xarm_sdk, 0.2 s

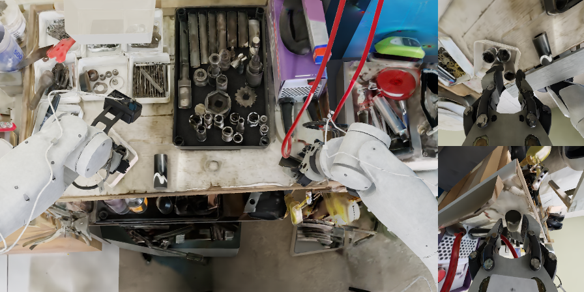R 475 -153 21, 19 29 -94, -89 46 -3, 39. L 485 231 75, 15 -9 -98, -53 -85 0, 23. Camera 191 27 1166, 28 -1 -96, -4 -100 0
right.set_servo_cartesian([474.8, -152.9, 21.2, -177.9, 20.1, -116.9])
right.set_gripper_position(276)
left.set_servo_cartesian([484.8, 231.1, 74.9, -179.8, -10.2, -32.2])
left.set_gripper_position(160)

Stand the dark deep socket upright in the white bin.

right.set_servo_cartesian([474.5, -151.1, 17.3, -177.9, 20.1, -116.8])
right.set_gripper_position(103)
left.set_servo_cartesian([488.6, 226.7, 64.7, -179.8, -10.0, -32.0])
left.set_gripper_position(64)
